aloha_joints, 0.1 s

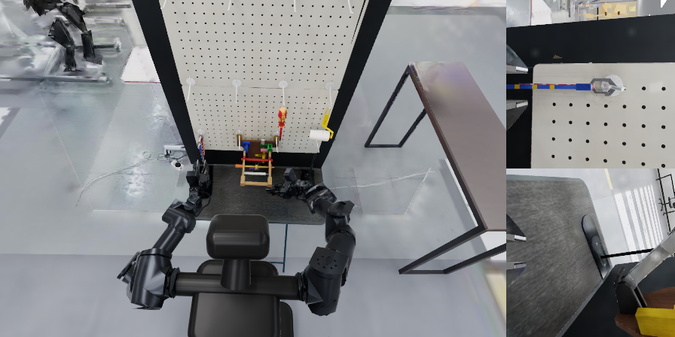R joints -55 -28 96 -41 -67 -15 44, 556 -118 125, 28 83 -47, 92 -38 -13, 20. L joints -6 27 -22 -104 28 9 26, 582 213 300, 100 0 -4, 0 -100 1, 27. Camera -149 -43 1369, 55 1 -83, 3 -100 1
[-0.097, 0.476, -0.388, -1.818, 0.497, 0.153, 0.460, 0.26, -0.957, -0.488, 1.676, -0.709, -1.173, -0.267, 0.775, 0.19]

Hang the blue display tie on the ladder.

[-0.129, 0.458, -0.393, -1.777, 0.496, 0.159, 0.457, 0.25, -0.957, -0.488, 1.676, -0.709, -1.173, -0.267, 0.775, 0.18]
